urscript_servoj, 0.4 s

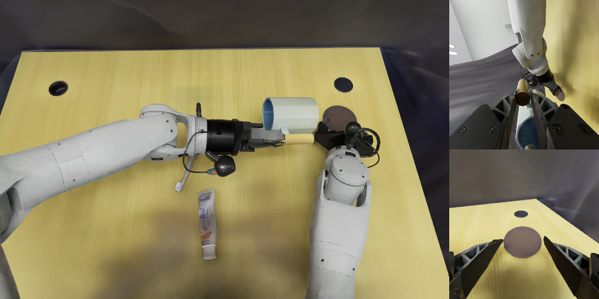R joints -85 -97 107 -87 -8 26 -2, 558 -331 49, 84 -29 -45, -33 -94 0, 82. L joints 16 -53 14 -87 40 -27 24, 417 -119 226, 3 -99 -17, 19 17 -97, 23. Camera 107 7 818, 44 -1 -90, -2 -100 0
servoj([-1.4837, -1.6929, 1.8735, -1.5239, -0.1476, 0.4605, -0.0347]) # right
rq_move(0) # right
servoj([0.2820, -0.9308, 0.2359, -1.5114, 0.6925, -0.4710, 0.4224]) # left
rq_move(185) # left

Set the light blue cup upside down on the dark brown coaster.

servoj([0.4348, -1.0776, 0.2551, -1.1928, 0.8851, -0.5364, 0.7844]) # left
rq_move(255) # left
